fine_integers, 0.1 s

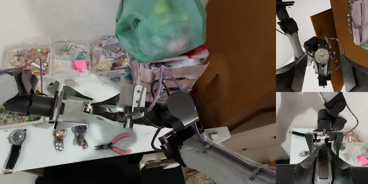R 271 29 225, 22 97 10, 95 -24 21, 16. L 300 61 151, -14 -92 -36, 94 -24 25, 65. Camera 72 -11 673, 46 -14 -88, -16 -98 8
27078,2853,22489,-12054,-11994,-15849,1620,29951,6123,15145,17317,11136,-9412,6514

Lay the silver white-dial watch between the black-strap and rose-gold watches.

27078,2854,22489,-12054,-11994,-15849,0,29773,5500,15574,17372,11142,-9392,6524
